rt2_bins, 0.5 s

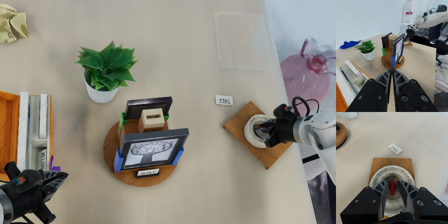R 533 -363 43, 44 36 -82, 64 -76 1, 20. L 334 218 230, 50 -71 -50, -82 -58 0, 0. Camera 11 193 1170, 45 -21 -87, -9 -98 19

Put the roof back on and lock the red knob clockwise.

0 128 128 129 127 129 128 255 128 128 128 128 128 128 255
